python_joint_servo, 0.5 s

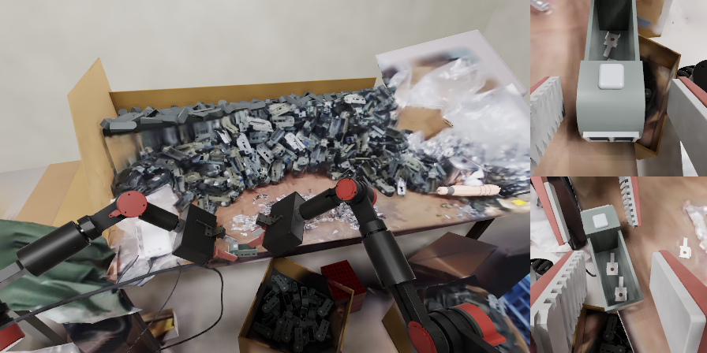R joints 146 -101 -99 -52 40 87 -58, 544 19 70, 14 68 -72, 98 -20 0, 30. L joints -128 -76 141 -80 -73 60 50, 540 83 27, 6 -76 -64, -100 -8 1, 50. Torso joints 429. Base. Camera 103 0 626, 79 -1 -61, 0 -100 1
right.servo_j([2.552, -1.767, -1.720, -0.913, 0.692, 1.523, -1.019])
right.gripper.move(0.030)
left.servo_j([-2.230, -1.321, 2.454, -1.390, -1.276, 1.041, 0.868])
left.gripper.move(0.050)
torso.move(0.429)
base.move(0.000, 0.000, 0.000)

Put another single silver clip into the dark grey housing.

right.servo_j([2.550, -1.710, -1.687, -1.053, 0.719, 1.655, -0.985])
left.servo_j([-2.270, -1.213, 2.406, -1.516, -1.341, 1.121, 0.810])
